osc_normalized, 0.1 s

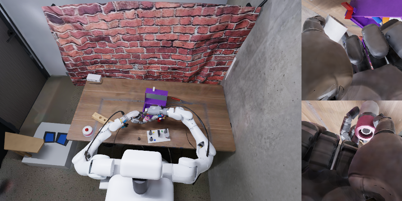R 483 17 178, 2 30 -95, -62 -74 -25, 33, tips -62 -143 234, -59 -186 235, -28 -144 134, -8 -148 132, 10 -153 129. L 482 37 136, -14 -75 -64, 98 -18 0, 35, tips -69 144 219, -69 190 220, -32 146 135, -10 144 129, 6 152 117. Camera -191 -40 1440, 56 3 -83, 8 -100 2

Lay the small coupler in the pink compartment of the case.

[0.004, 0.001, -0.002, 0.017, -0.016, 0.016, 1.00, 0.000, 0.000, 0.000, 0.000, 0.000, 0.000, 0.000, 0.000, 0.000, 0.000, 0.000, 0.000, 0.000, 0.000, 0.000, -0.001, 0.002, -0.003, 0.008, 0.009, -0.018, 1.00, 0.000, 0.000, 0.000, 0.000, 0.000, 0.000, 0.000, 0.000, 0.000, 0.000, 0.000, 0.000, 0.000, 0.000, 0.000]
